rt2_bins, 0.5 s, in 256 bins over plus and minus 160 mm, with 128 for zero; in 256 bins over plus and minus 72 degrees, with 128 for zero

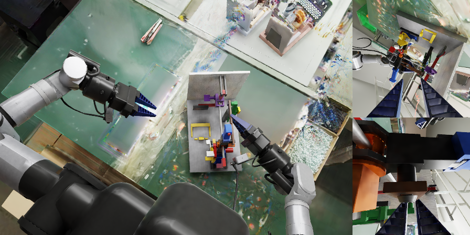R 453 7 189, 19 98 1, 1 -1 100, 17. L 317 241 230, 19 -84 -51, 73 47 -50, 35. Camera 118 25 1130, 24 15 -96, 53 -85 0

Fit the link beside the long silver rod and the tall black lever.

0 125 126 129 128 128 128 255 128 128 128 128 128 128 166
